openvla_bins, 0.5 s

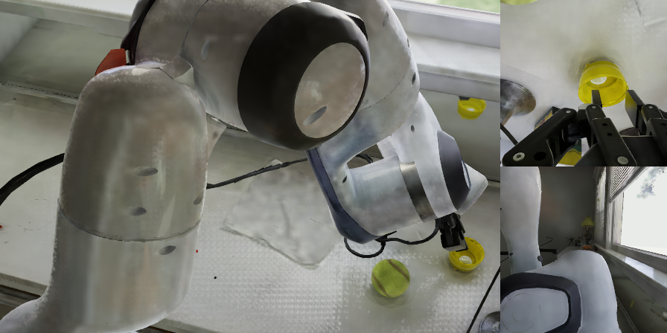R 357 122 982, 49 60 63, 9 -75 65, 30. Camera 873, 0 -67 -74

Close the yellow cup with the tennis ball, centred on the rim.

67 136 91 137 86 195 255
